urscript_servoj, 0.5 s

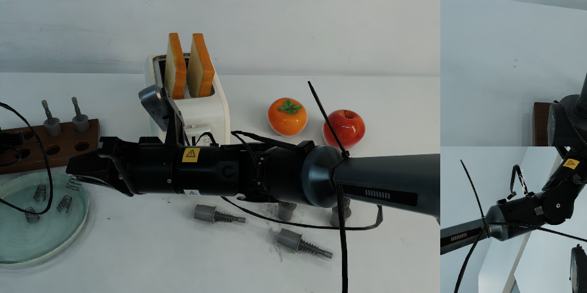R joints 42 122 -83 -61 -43 108, 337 189 175, 17 97 -17, 39 -22 -89, 15. L joints 16 126 -67 0 -34 -3, 548 449 51, 89 25 -37, 27 -96 -1, 26. Camera 19 29 507, 73 -2 -68, -1 -100 2
servoj([0.7279, 2.1291, -1.4431, -1.0593, -0.7467, 1.8928]) # right
rq_move(218) # right
servoj([0.2855, 2.1958, -1.1668, 0.0057, -0.6010, -0.0537]) # left
rq_move(189) # left

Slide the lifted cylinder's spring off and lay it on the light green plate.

servoj([0.7279, 2.1291, -1.4431, -1.0593, -0.7467, 1.8916]) # right
rq_move(229) # right
servoj([0.2872, 2.2281, -1.1885, 0.0263, -0.6257, -0.0668]) # left
rq_move(255) # left
